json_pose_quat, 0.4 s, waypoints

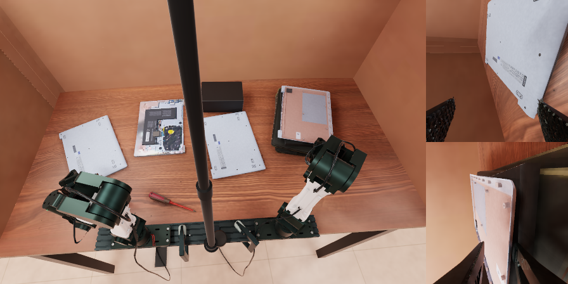R 313 -450 84, 89 -28 -36, -34 10 -93, 29. L 200 481 97, 85 37 -37, -31 -22 -93, 84. Camera -194 -4 906, 55 -2 -84, -5 -100 -2
{"right": {"position": [0.313, -0.450, 0.084], "rotation": [0.334, -0.491, 0.660, -0.459], "gripper": 0.029}, "left": {"position": [0.200, 0.481, 0.097], "rotation": [0.457, -0.709, 0.426, -0.326], "gripper": 0.084}}

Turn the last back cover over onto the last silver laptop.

{"right": {"position": [0.314, -0.452, 0.083], "rotation": [0.336, -0.493, 0.657, -0.460], "gripper": 0.019}, "left": {"position": [0.199, 0.481, 0.097]}}
